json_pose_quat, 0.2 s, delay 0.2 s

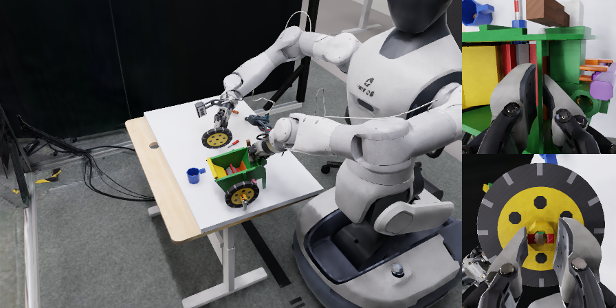R 439 -416 110, 64 69 -34, -22 -26 -94, 23. L 402 -183 149, 25 -60 -76, -93 6 -36, 4. Camera 880 695 971, -32 -71 -63, -91 41 0
{"right": {"position": [0.439, -0.416, 0.110], "rotation": [0.533, -0.763, 0.295, -0.215], "gripper": 0.023}, "left": {"position": [0.402, -0.183, 0.149], "rotation": [0.100, 0.598, -0.721, 0.334], "gripper": 0.004}}

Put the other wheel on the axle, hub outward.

{"right": {"position": [0.444, -0.376, 0.095], "rotation": [0.601, -0.727, 0.259, -0.207], "gripper": 0.000}, "left": {"position": [0.403, -0.181, 0.148], "rotation": [0.099, 0.599, -0.722, 0.333], "gripper": 0.000}}
